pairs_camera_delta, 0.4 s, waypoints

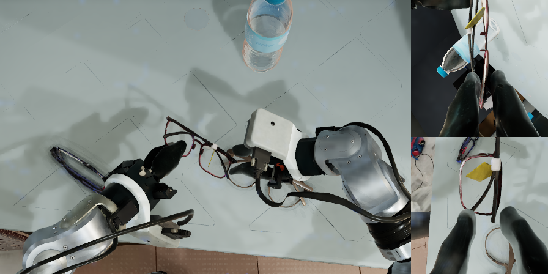R 46 34 761, -79 7 60, 22 -89 40, 19. L -40 18 716, 55 -55 63, -69 11 71, 8. Camera 847, 0 -29 -96

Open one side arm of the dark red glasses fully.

R: position x=-2 y=-1 z=+9 rotation rx=+1.1 ry=+1.6 rz=+0.1 grip=-1 | L: position x=-1 y=-1 z=-1 rotation rx=+1.2 ry=-2.2 rz=+1.0 grip=-8
